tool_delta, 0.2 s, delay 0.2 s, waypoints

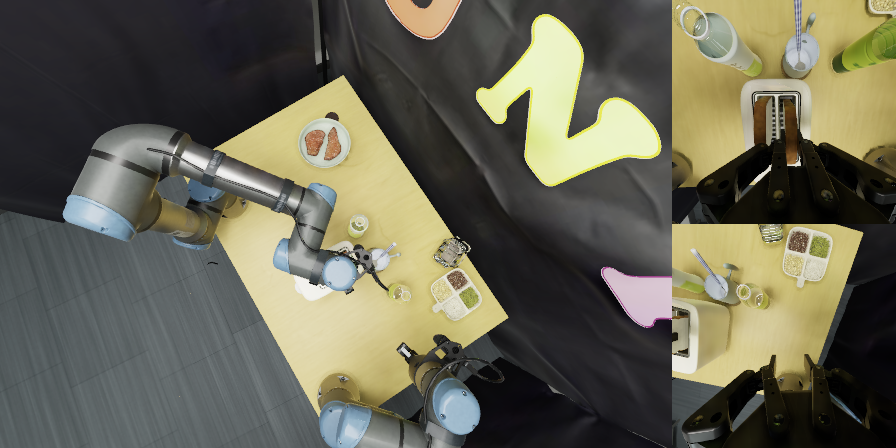R 207 863 -237, -1 100 1, 72 1 -70, 45. L 8 957 -11, 0 100 -1, 50 0 -86, 17. Camera 1158, 0 99 15, 100 0 0

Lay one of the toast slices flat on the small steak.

R500500501500500500499 L505492380500499500499
